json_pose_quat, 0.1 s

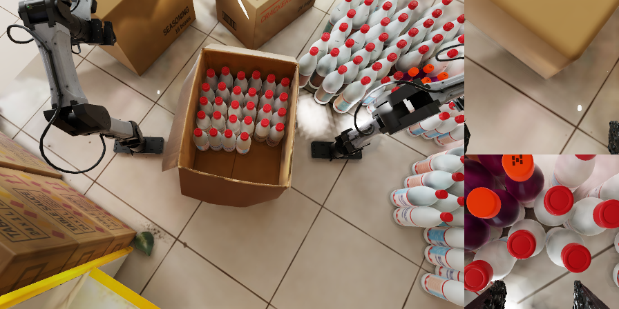R 126 -702 228, 14 -32 -94, -90 -44 2, 46. L 271 453 304, 45 2 -89, 2 -100 -1, 94. Camera -264 9 979, 24 1 -97, 3 -100 0
{"right": {"position": [0.126, -0.702, 0.228], "rotation": [0.103, 0.836, -0.519, 0.147], "gripper": 0.046}, "left": {"position": [0.271, 0.453, 0.304], "rotation": [0.007, -0.973, -0.008, -0.230], "gripper": 0.094}}

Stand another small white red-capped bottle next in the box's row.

{"right": {"position": [0.103, -0.733, 0.211], "rotation": [0.091, 0.792, -0.590, 0.126], "gripper": 0.047}, "left": {"position": [0.271, 0.452, 0.304]}}
